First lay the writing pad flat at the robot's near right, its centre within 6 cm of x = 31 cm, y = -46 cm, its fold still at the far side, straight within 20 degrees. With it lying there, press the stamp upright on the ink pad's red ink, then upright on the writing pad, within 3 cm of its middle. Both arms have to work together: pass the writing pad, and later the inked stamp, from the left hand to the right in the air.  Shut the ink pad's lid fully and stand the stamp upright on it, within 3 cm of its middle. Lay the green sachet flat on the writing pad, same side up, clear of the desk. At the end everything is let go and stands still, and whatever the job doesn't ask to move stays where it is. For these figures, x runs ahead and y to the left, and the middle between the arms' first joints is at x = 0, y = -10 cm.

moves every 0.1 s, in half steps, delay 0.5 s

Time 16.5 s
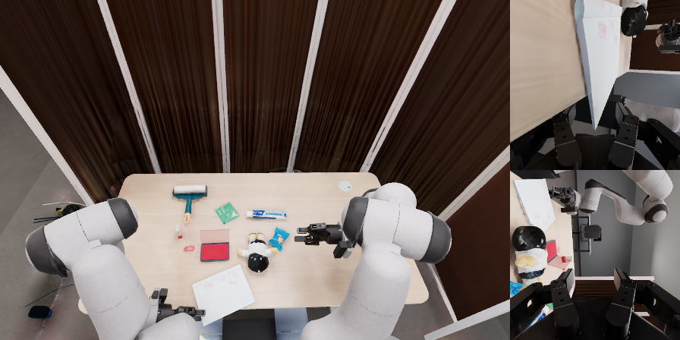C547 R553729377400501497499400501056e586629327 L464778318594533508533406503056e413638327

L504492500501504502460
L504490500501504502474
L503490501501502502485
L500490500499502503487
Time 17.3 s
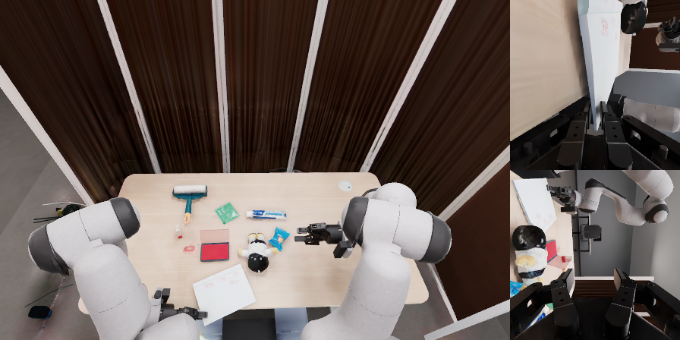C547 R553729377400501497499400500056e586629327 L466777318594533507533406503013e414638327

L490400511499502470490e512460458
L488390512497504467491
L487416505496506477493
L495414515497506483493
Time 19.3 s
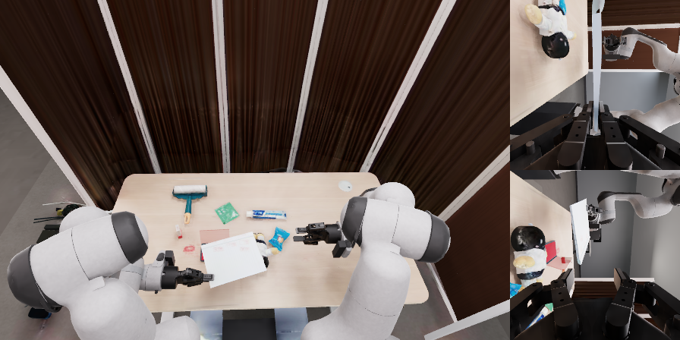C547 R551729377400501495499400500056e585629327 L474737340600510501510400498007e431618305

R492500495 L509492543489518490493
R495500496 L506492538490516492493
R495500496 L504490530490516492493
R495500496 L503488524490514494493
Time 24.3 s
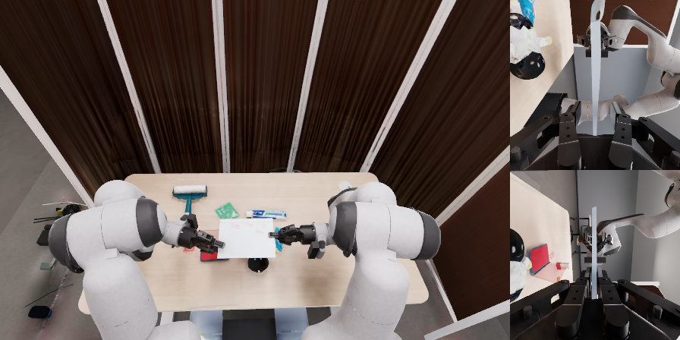C547 R527729376400501495499400500007e577625324 L482729362596500471500400500045e432627322

R606496498500494504493 L449524535526524489500
R609500496499494503493 L457528534528526488500
R610506493499492503493 L461528532528528488500
R609512492499490503493 L461526532528528488500
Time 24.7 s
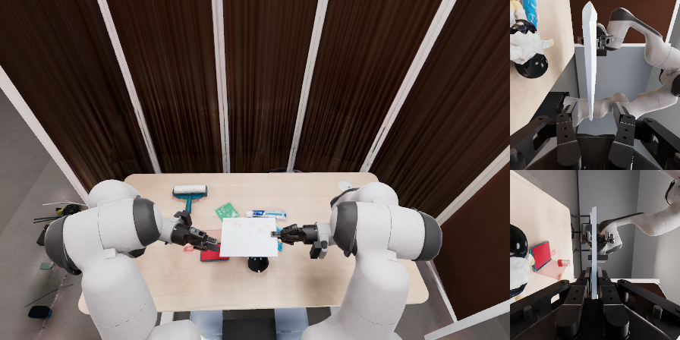C547 R531730377400502498498400500007e578625323 L475727365595502469501400497049e430627323

R607518488498488497493 L460524535528528488500
R606522484498488492493 L459522536530528487500
R606524479497488488493 L459522536530528487500
R606522475498490485493 L457522534528526488500
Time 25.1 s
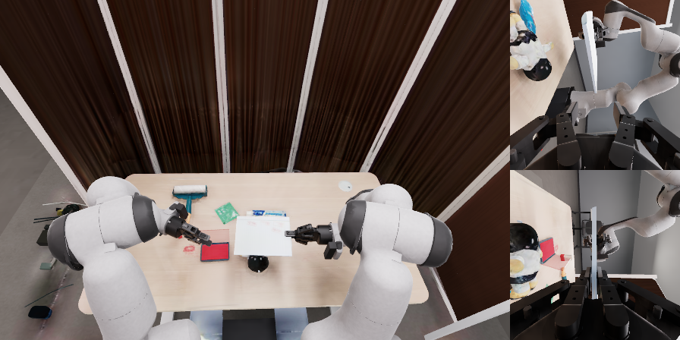C547 R545728377400503501497400500007e583625323 L468728369592504460497401484049e428631327

R607522472498490485493 L457522534528526488500
R607522469497490483493 L456522535528526488500
R608522467499490482493 L456522535527526487500
R608524467498490480493 L456522535527526487500
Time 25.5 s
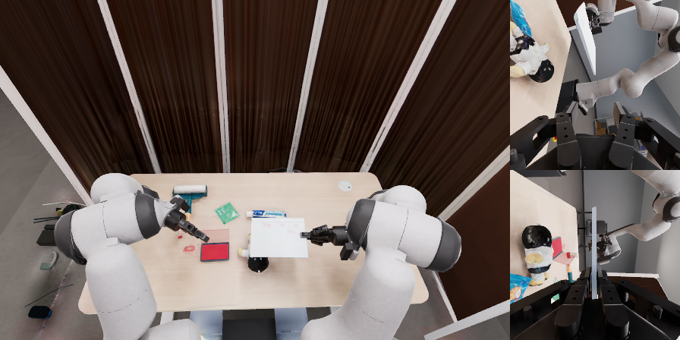C547 R560729375400507501493400500007e587625322 L464729373586507450491405471049e427635331

R607524465500490479493 L456522535527526487500
R607526465500490479493 L456522535528526488500
R607524465500490479493 L454522536528526488500
R607524465501490478493 L454522536528526488500
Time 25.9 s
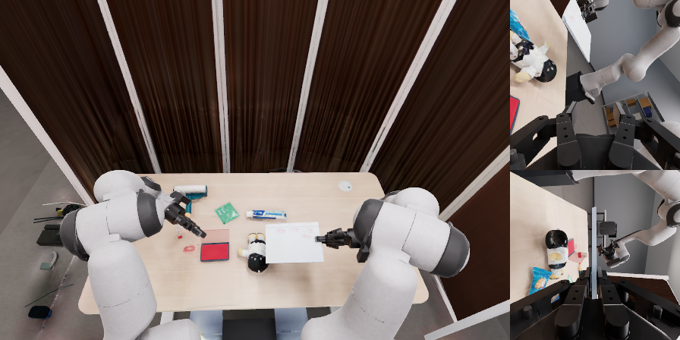C547 R574730372401516500484401500007e590625321 L460729376580512441483410459049e426639334

R606532463501490478493 L454520536530528487500
R606540463502490476493 L454522536530528487500
R603546463500490477493 L457522537527526487500
R589566466499490482493 L455522538528526488500
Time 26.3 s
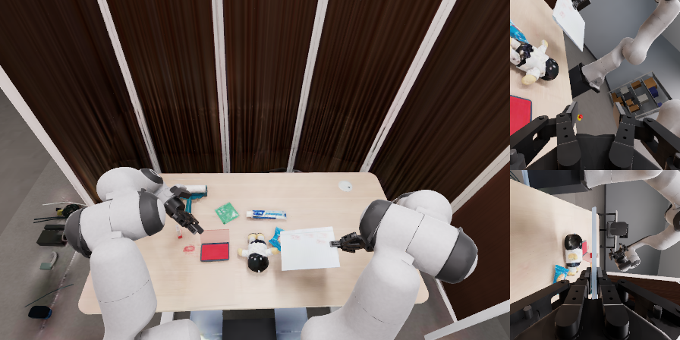C547 R588732368403526500474403501007e593625319 L456730380573518434475417450049e426642337

R577584469498488489493 L453522539530528487500
R561592473499488494493 L456522535526526489500
R545594478497486499493 L453520539530528487500
R531592482497486502493 L451522543534532487500
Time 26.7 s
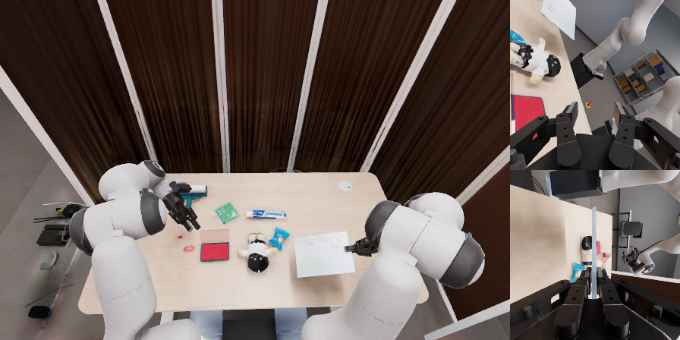C547 R603735364408539501461408500007e596625318 L451731384564527428464428441050e426645339

R523568489497486502493 L446522546538536485500
R519548493499488503493 L446524550540536486500
R517530497501490502493 L445526553541536487500
R517518497501492502493 L446530555541536487500
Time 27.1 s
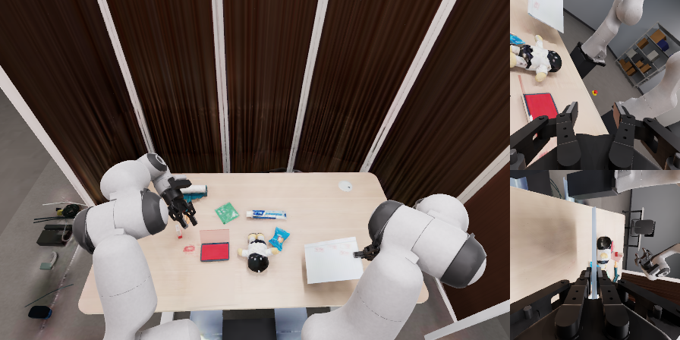C547 R611743361410544502456410500007e599628320 L447732389556535425453438437050e426647341

R517514497501492502493 L446530555543536486500
R516514495501492502493 L446530555543536486500
R515516494499492503493 L448528554543536486500
R510514489499494503493 L446524550544536488500
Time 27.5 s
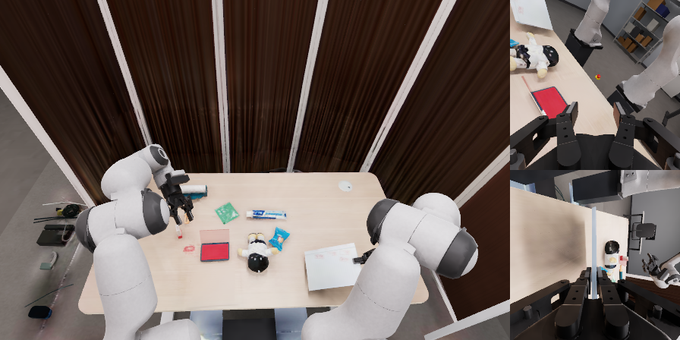C547 R612750360410544499456410501007e601632325 L441732394545547424439454436050e426648341

R504510491498494504493 L448522547544536488500
R500502493 L450520541544536488500
R498496497 L454522532541536487500
R498492501 L457526525541536487500
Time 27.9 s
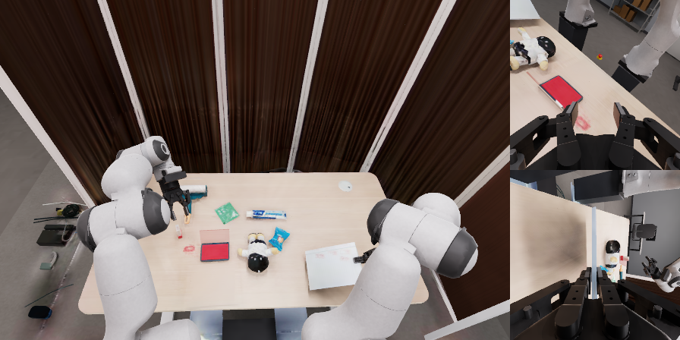C547 R613750361410544499456410499007e602633325 L435734399536559427427469439050e427648341

R498492501 L460536519532528491500
R498494501 L464542514524520493500
R497494499 L467546510516514495500
R497496499 L470544508510510497500
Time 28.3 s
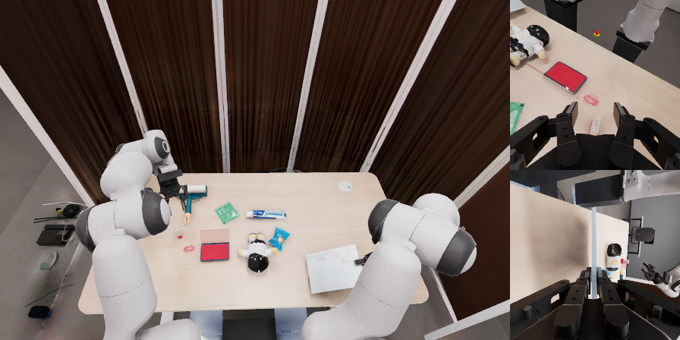C547 R614753359410543496457410499007e604636327 L430737407527572436415486449050e427646340

R497496499 L476540507508508498500
R497496499 L481538507503506498500
R497496499 L482538506
R497496499 L482540506
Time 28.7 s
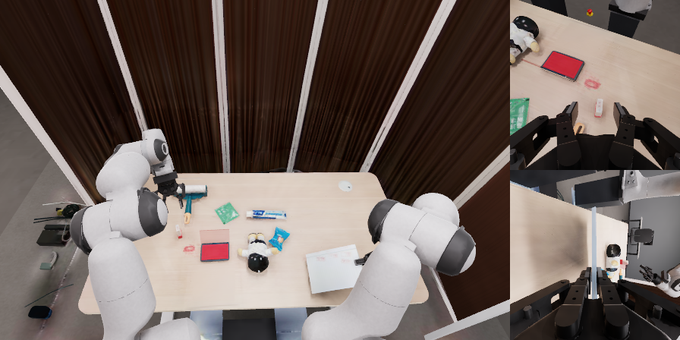C547 R614752360410542496458409499007e604636328 L426740411523580445409497459050e427643338

R497496499 L483544507
R497496499 L483544507
R496498498 L483538507
R496498498 L483530507
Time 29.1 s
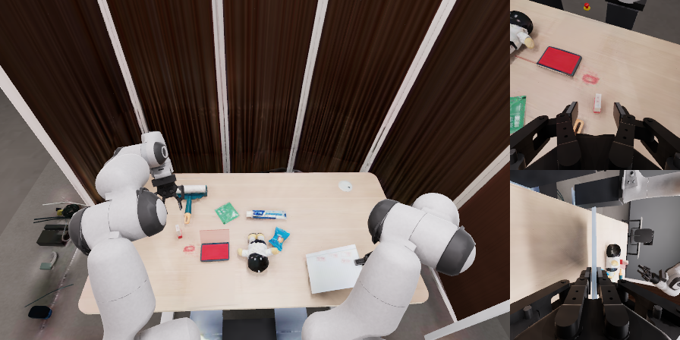C547 R614752360410542496458409498007e604636327 L424743411522582446408499461050e426643338

R495500496 L483524507
R496500498 L483522507
L483520507
L483520507
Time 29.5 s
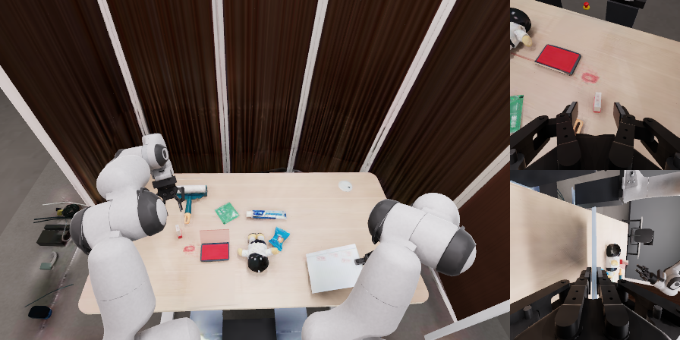C547 R614752360410543496457410498007e604636327 L424746411522581446408499461050e426644338

L485518506
L490514506
L494508506
L499502505
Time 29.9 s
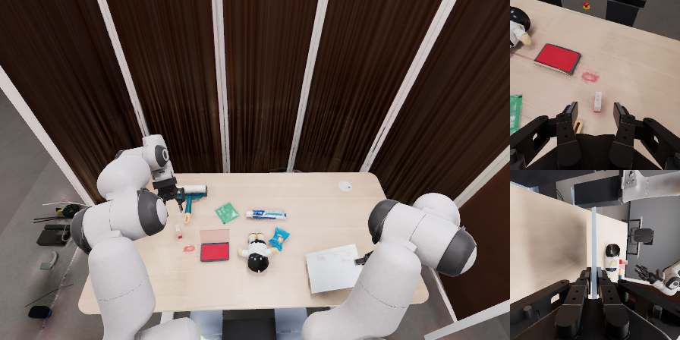C547 R614752359410542496458409499007e604635327 L424747411521581446408499461050e426645339

L501496506
L503496505
L501496502
hold
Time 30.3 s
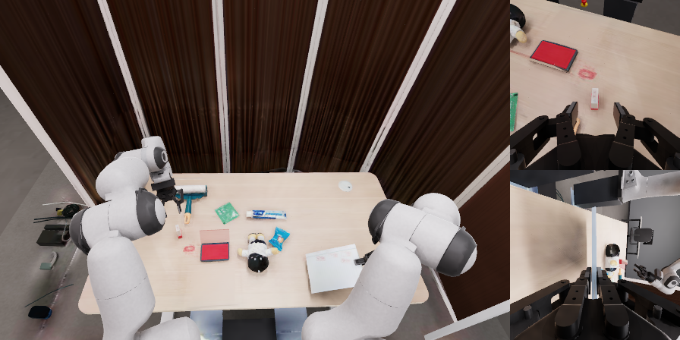C547 R614751359409542496458409499007e603635327 L422749412521582446407499462050e425646339

hold
hold
hold
hold
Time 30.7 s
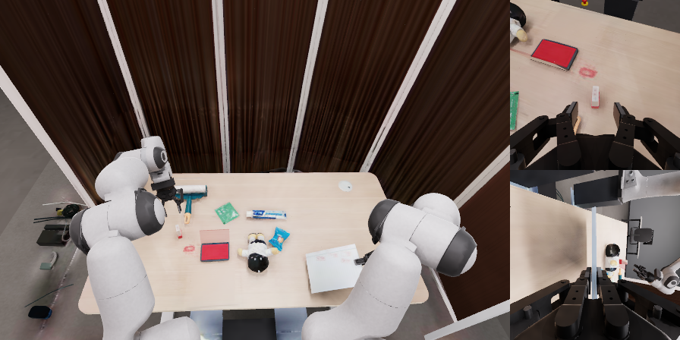C547 R614751359410542496458409499007e603635327 L422749413522582447407500462050e424646339

hold
hold
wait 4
R500512500 L505512492501506502500
R500522500 L510526485501512502500
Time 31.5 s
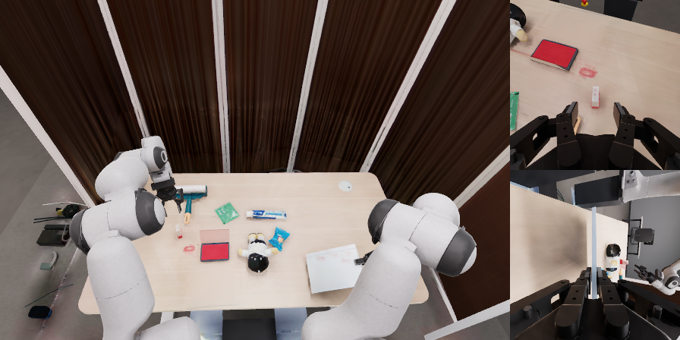C547 R614752360410543496457410499007e603635327 L422749412522582447407500463050e424646340

R500530500 L516546472501512502500
R498538501 L523562464502508499500
R501546502501500502540 L522570459503506498500
R503552505501500502540 L518568455
R509556507504500502540 L512556461
R512558509505500504531 L508544465
R517558513505500504519 L504528475
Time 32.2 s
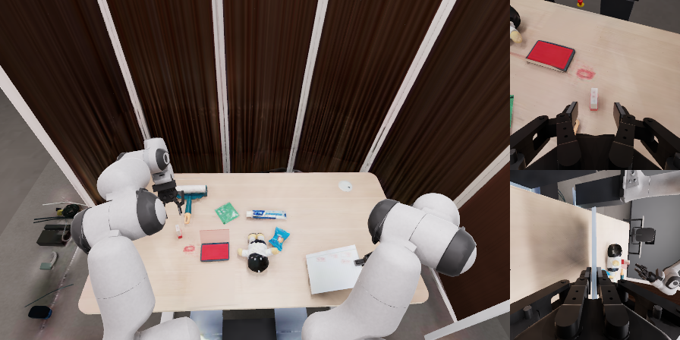C547 R614753359410544496456410500007e603636327 L424753410519581445406499466050e425646340

R522558517508502505506 L502518480
R527560522508502505500 L501510486504502500495
R529560522508502505500 L498504489504502500495
R538556522508502505500 L498502492504502500487
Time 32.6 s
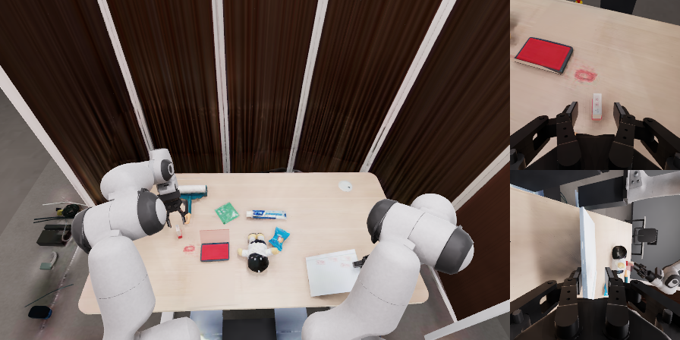C547 R614758358411545495455411501037e604637329 L426762405519581444406499467050e425646340

R545550522508502505500 L498502492506502499491
R555538523508502505500 L498502492506502499484
R563526524506504506500 L499502491504502500491
R566514522507502508500 L499500491504500500464
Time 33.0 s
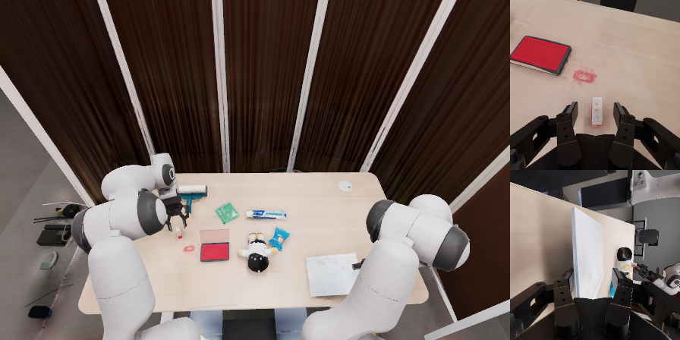C547 R615764357411545494455411501050e606642332 L427765403519581444406499467045e425646340

R565504520507502508500 L500496493503500501471
R561480517505500509500 L500492496503500501472
R556458513504500507500 L499492498502500499486
R551438507502498508500 L500496500500500500486
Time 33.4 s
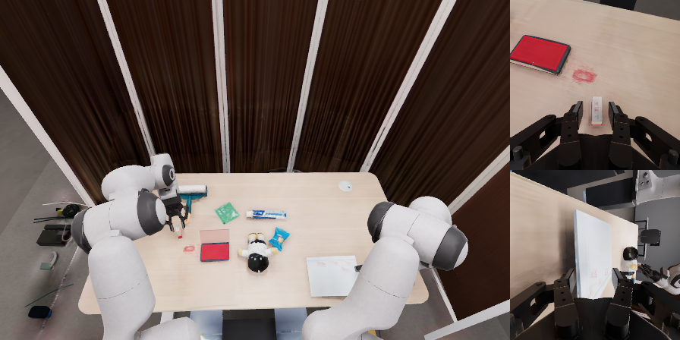C547 R620768357411546494454411501050e609646333 L427766403519581445406499467032e425646340

R547422505501498506500 L499500503499498498486
R539424503 L500502504
R513440511514490504510 L502478503
R488458519529482502510 L502452503
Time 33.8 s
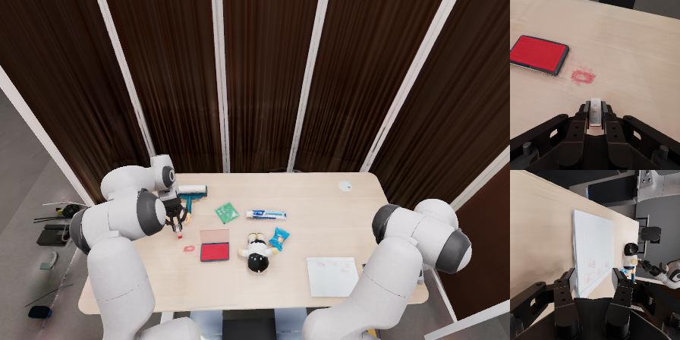C547 R629766360411545497455411499050e613648333 L427765402518582446405499468014e426644338

R473474521536476502510 L504422502
R462486518536474502500 L507398500
R460492514535476500500 L510386501
R459494513537476499500 L525388495
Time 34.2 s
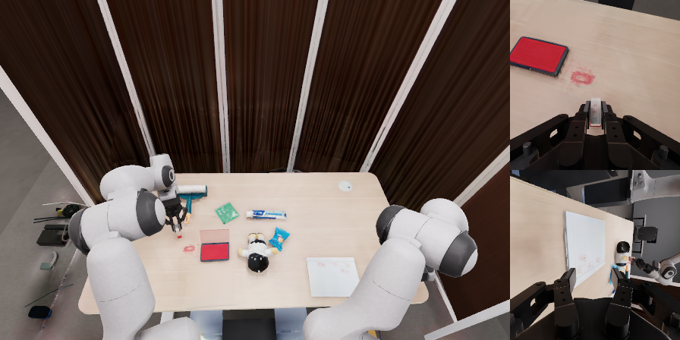C547 R633757360411545497455410498050e613646331 L426765402518582446405499468014e426643338

R459492513541476499500 L542396489499496494490
R464492510536480498500 L547420486499496494490
R463490512538478498500 L558440480499480494490
R460488514543474498500 L565454473497462495490
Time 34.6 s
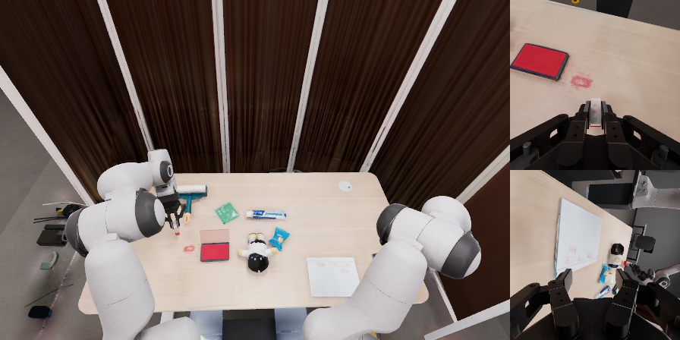C547 R631751364411545496456412481060e612642329 L425756402516583446405498468014e427640335

R455486517547472498500 L575466465497448495490
R449486520549470497500 L579474461497442495490
R447484520551470496500 L584482458498440497490
R447484520551470496500 L591488454499440498490
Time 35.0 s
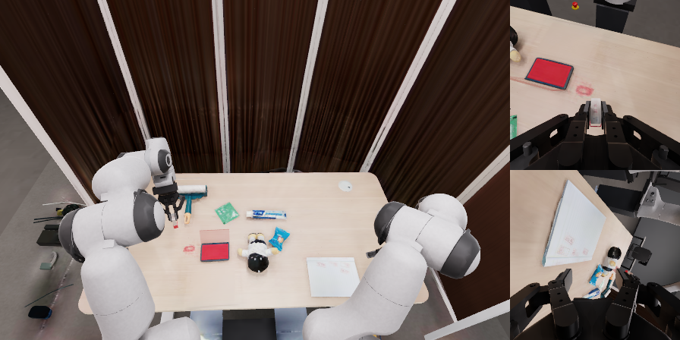C547 R625750367412547495459418460060e608639327 L428740401516584447405498468014e430632328

R448482519552470497500 L595490453497438499490
R451482519552470497500 L599490451498438501490
R452484521552472497500 L601490450498440501490
R453484523552472497500 L601492450498440501490
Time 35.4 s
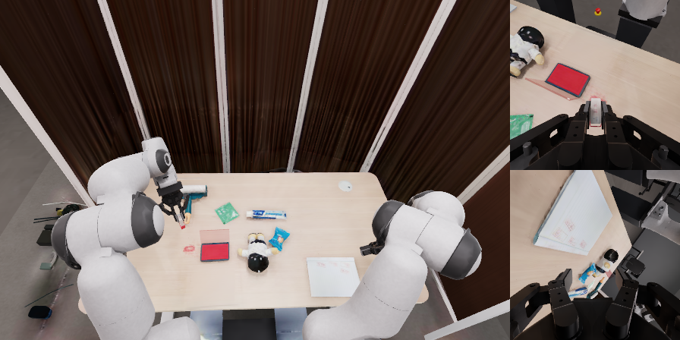C547 R618748371413549494465431437060e605635325 L438736396530582452415500447014e432627322

R451484524552472497500 L595498456498440501490
R449484528552472497500 L590504459498440501490
R448484530553474499500 L579518465500444500490
R448482530553474499500 L572528469499450498490
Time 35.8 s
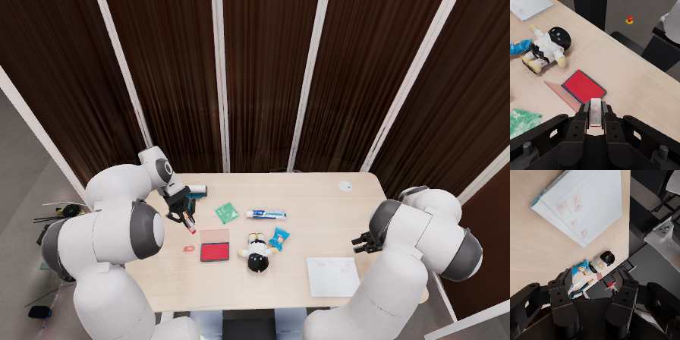C547 R612745374415552493474447420060e601630322 L448736390541582461430500428014e435621314

R451482531551478500500 L559546477497464499490
R459484529544482500500 L547552486497478499490
R466486525538486501500 L542552496496486498490
R474490520529490502500 L537540508496490498490
